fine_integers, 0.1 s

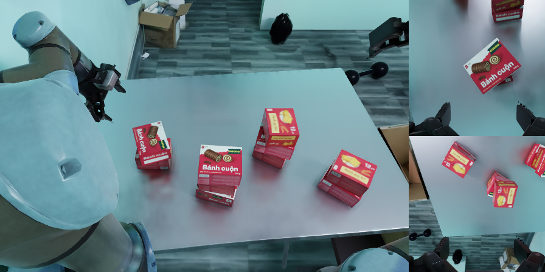R 369 -363 522, 46 1 -89, -1 100 1, 88. L 473 254 264, 23 -26 -94, -90 30 -31, 87. Camera -111 8 884, 61 -1 -79, 0 -100 0
36871,-36280,52184,-119,26581,134,8760,47346,25364,26392,-17481,24976,-5402,8734

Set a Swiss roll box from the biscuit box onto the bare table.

36872,-36280,52184,-119,26581,134,8760,46936,25217,20563,-21681,23180,-5888,8734
